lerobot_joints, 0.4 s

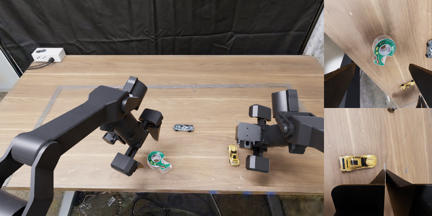R joints -4 104 67 -23 -16 -84, 433 -232 68, 50 24 -83, 87 -16 47, 0. L joints -19 112 90 -57 16 -82, 375 67 90, 8 -32 -94, 87 -44 23, 86. Camera 39 17 621, 69 2 -72, 1 -100 -1
{"right_j1.pos": -4.0, "right_j2.pos": 103.7, "right_j3.pos": 66.9, "right_j4.pos": -23.5, "right_j5.pos": -16.1, "right_j6.pos": -83.7, "right_grip.pos": 0, "left_j1.pos": -19.3, "left_j2.pos": 112.2, "left_j3.pos": 90.0, "left_j4.pos": -56.6, "left_j5.pos": 15.8, "left_j6.pos": -82.3, "left_grip.pos": 100}

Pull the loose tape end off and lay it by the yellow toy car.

{"right_j1.pos": -9.1, "right_j2.pos": 108.2, "right_j3.pos": 59.9, "right_j4.pos": -5.4, "right_j5.pos": -14.0, "right_j6.pos": -89.7, "right_grip.pos": 0, "left_j1.pos": -17.4, "left_j2.pos": 104.7, "left_j3.pos": 82.1, "left_j4.pos": -53.2, "left_j5.pos": 16.8, "left_j6.pos": -80.3, "left_grip.pos": 100}
